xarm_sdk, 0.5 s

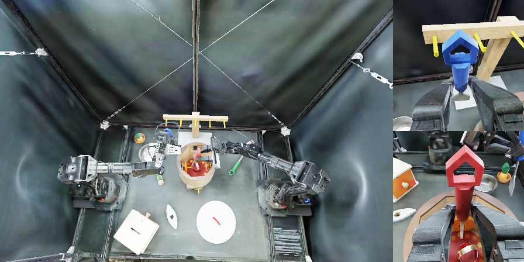R 143 -20 263, -11 95 -30, 99 11 0, 18. L 246 118 276, 91 -17 -38, -15 -99 8, 17. Camera -204 -17 1252, 44 0 -90, 3 -100 1
right.set_servo_cartesian([143.5, -20.3, 262.8, -179.4, -72.3, 95.7])
right.set_gripper_position(243)
left.set_servo_cartesian([245.6, 118.3, 276.2, 168.6, -67.0, 2.0])
left.set_gripper_position(241)

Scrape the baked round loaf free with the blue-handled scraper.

right.set_servo_cartesian([141.8, -1.3, 271.9, -181.0, -73.0, 97.3])
right.set_gripper_position(0)
left.set_servo_cartesian([241.9, 73.6, 317.7, 146.1, -76.4, 3.1])
left.set_gripper_position(0)
